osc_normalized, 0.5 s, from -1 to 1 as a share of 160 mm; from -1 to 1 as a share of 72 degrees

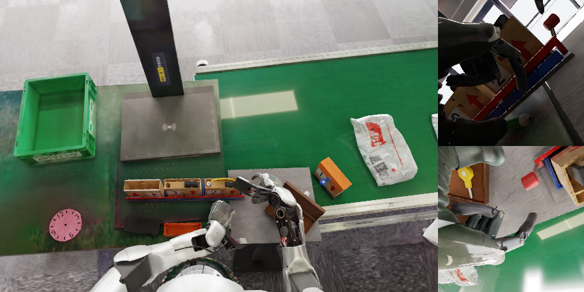R 451 -172 106, -9 42 -90, 99 -2 -11, 70, tips 23 101 125, 22 182 122, 2 108 56, -15 114 66, -36 110 60. L 369 -42 42, 35 28 -89, -72 70 -6, 34, tips 21 -112 123, 23 -156 127, 2 -109 60, -15 -115 69, -37 -114 64. Camera 73 -34 1300, 43 -1 -90, -3 -100 -1

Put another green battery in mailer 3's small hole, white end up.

[0.000, 0.000, 0.000, 0.000, 0.000, 0.000, -0.61, 0.000, 0.000, 0.000, 0.000, 0.000, 0.000, 0.000, 0.000, 0.000, 0.000, 0.000, 0.000, 0.000, 0.000, 0.000, -0.005, -0.001, -0.001, 0.000, 0.000, 0.000, 0.19, 0.000, 0.000, 0.000, 0.000, 0.000, 0.000, 0.000, 0.000, 0.000, 0.000, 0.000, 0.000, 0.000, 0.000, 0.000]
